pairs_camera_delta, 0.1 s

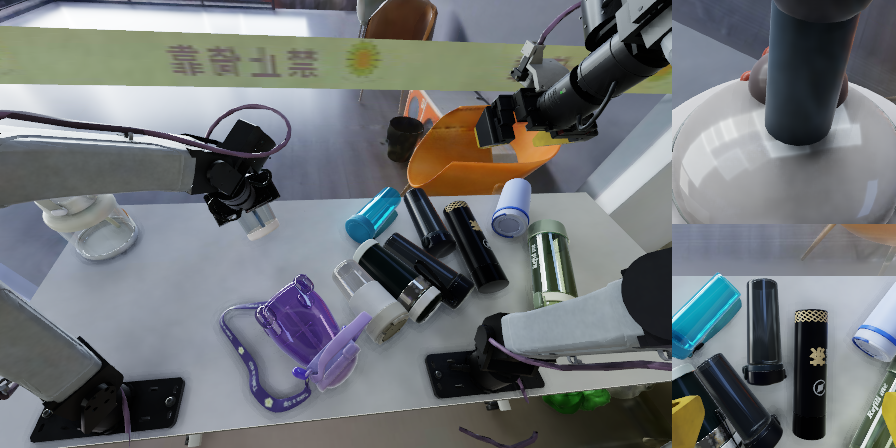R 294 -139 461, -10 22 97, 99 -6 12, 94. L -196 -47 613, -14 9 99, 87 -47 17, 81. Camera 542, 5 -65 -76

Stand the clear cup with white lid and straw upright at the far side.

R: position x=+0 y=+0 z=+0 | L: position x=-36 y=-48 z=-17 rotation rx=+14.2 ry=-7.3 rz=+0.1 grip=-41
